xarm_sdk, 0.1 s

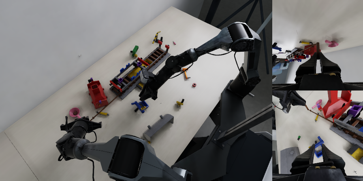R 342 87 75, 24 68 -69, 66 -64 -39, 23. L 456 349 88, 49 -51 -71, 72 69 0, 9. Camera 103 413 797, 34 -40 -85, -76 -65 0
right.set_servo_cartesian([342.1, 87.1, 75.0, -150.3, -37.3, 27.1])
right.set_gripper_position(194)
left.set_servo_cartesian([456.1, 348.5, 88.2, -179.8, 44.5, 134.0])
left.set_gripper_position(79)

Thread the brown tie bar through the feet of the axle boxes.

right.set_servo_cartesian([341.4, 87.9, 74.8, -150.0, -37.1, 27.1])
right.set_gripper_position(196)
left.set_servo_cartesian([454.9, 346.4, 87.4, -179.6, 44.6, 133.9])
left.set_gripper_position(0)
